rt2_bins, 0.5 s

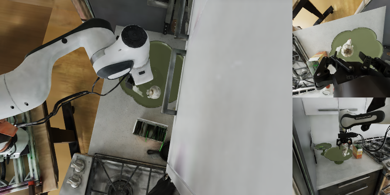R 697 94 189, -2 -1 -100, 63 77 -2, 88. Camera 669 -170 1071, 5 18 -98, 97 -25 0

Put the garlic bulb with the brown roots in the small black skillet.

0 128 128 113 129 127 126 0
